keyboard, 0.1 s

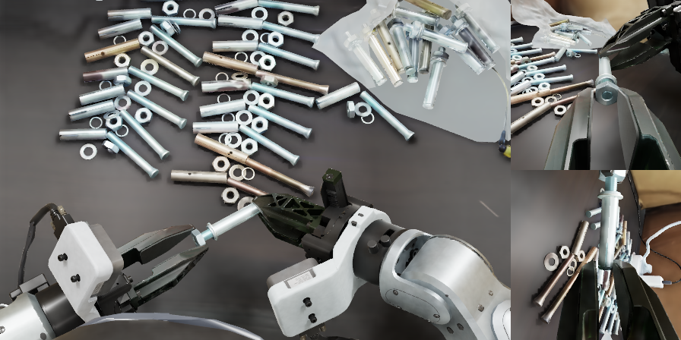R 10 669 183, -76 48 44, -23 -83 51, 10. L -55 663 150, 84 14 52, 53 -16 -83, 15. Camera 759, 0 95 31, 100 0 0

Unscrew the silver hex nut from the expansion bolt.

R> a2 s2 x10 L> k10 q2 l6 x15
